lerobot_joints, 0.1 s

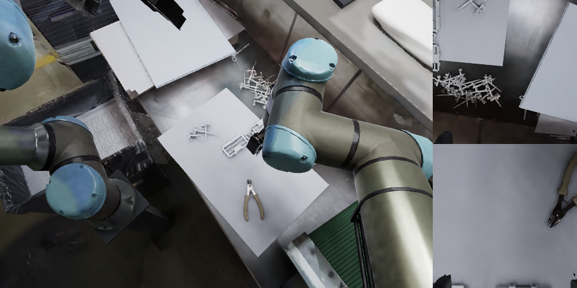R joints 119 -77 100 -113 -90 -53, 424 81 169, 0 0 -100, -99 12 0, 88. L joints 73 -127 112 -104 -83 -15, 373 369 425, 49 -1 -87, -1 100 -1, 88. Camera 142 3 760, 28 27 -92, 70 -71 1
{"right_j1.pos": 118.6, "right_j2.pos": -77.1, "right_j3.pos": 99.7, "right_j4.pos": -113.4, "right_j5.pos": -90.1, "right_j6.pos": -53.3, "right_grip.pos": 100, "left_j1.pos": 73.3, "left_j2.pos": -126.7, "left_j3.pos": 112.4, "left_j4.pos": -104.5, "left_j5.pos": -82.7, "left_j6.pos": -15.0, "left_grip.pos": 100}

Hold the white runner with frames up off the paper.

{"right_j1.pos": 122.1, "right_j2.pos": -65.0, "right_j3.pos": 92.2, "right_j4.pos": -117.9, "right_j5.pos": -90.1, "right_j6.pos": -49.8, "right_grip.pos": 100, "left_j1.pos": 73.3, "left_j2.pos": -126.7, "left_j3.pos": 112.4, "left_j4.pos": -104.5, "left_j5.pos": -82.7, "left_j6.pos": -15.0, "left_grip.pos": 100}
